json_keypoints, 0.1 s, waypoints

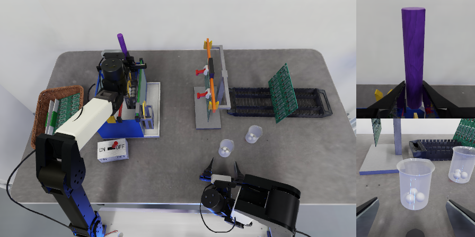R 253 -141 48, 97 -14 -19, -14 -99 0, 78. L 583 236 262, 98 6 -19, 6 -100 0, 18. Camera -7 5 870, 47 4 -88, 4 -100 -2
{"right": {"points": [136.3, -124.6, 70.8, 260.0, -92.7, 48.7, 246.1, -189.8, 48.3]}, "left": {"points": [465.5, 228.8, 285.6, 584.1, 217.1, 262.3, 581.8, 254.9, 262.4]}}

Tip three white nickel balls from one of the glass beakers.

{"right": {"points": [136.5, -125.1, 71.7, 260.0, -93.0, 49.0, 246.3, -190.0, 48.9]}, "left": {"points": [465.0, 226.3, 305.4, 583.3, 223.7, 283.5, 582.0, 243.9, 283.4]}}
